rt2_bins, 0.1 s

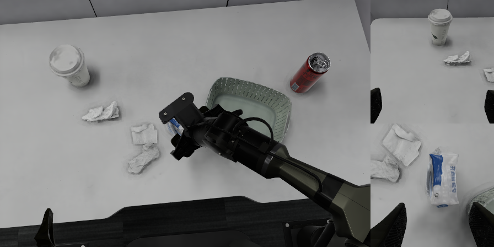R 277 -24 148, 30 26 -92, 68 -74 1, 59. L 114 304 249, 86 -4 -50, -4 -100 0, 100. Camera 99 -2 859, 26 -2 -96, -9 -100 0

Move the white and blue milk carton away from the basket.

0 131 129 127 124 132 131 53 128 128 128 128 128 128 0
